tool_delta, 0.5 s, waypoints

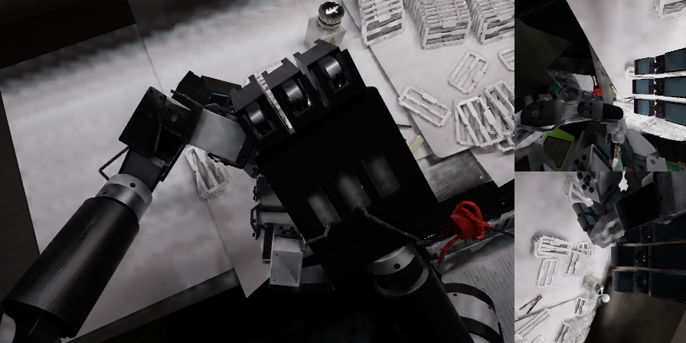R 15 349 139, -6 88 48, -10 47 -88, 15, tips -108 -71 127, -96 -95 121, -67 -106 120, -45 -125 115. L 27 355 127, 89 29 -36, -12 90 42, 67, tips -109 56 137, -124 132 137, -100 152 137, -75 171 130. Camera 547, 0 96 29, 100 0 0

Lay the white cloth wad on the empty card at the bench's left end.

R500500500500500500499t500500500i500500500m500500500r500500500 L497498509500499500499t499500500m500501500r500500500
